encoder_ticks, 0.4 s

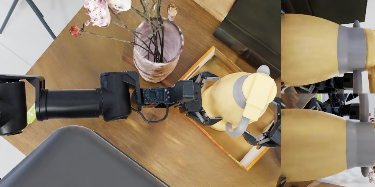R joints -18 -28 24 -50 -28 -29 85, 415 -180 144, 3 99 -16, 100 -3 0, 106. L joints -6 20 -50 -91 15 -2 -5, 400 -104 151, 60 -79 -15, -80 -61 -1, 105. Camera 162 6 902, 15 11 -98, 59 -81 0
1839,1725,2327,1480,1731,1722,3020,106,1983,2274,1475,1013,2221,2021,1995,105

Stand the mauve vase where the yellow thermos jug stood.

1943,1651,2294,1362,1696,1734,2969,107,2063,2369,1482,910,2227,2004,2014,107
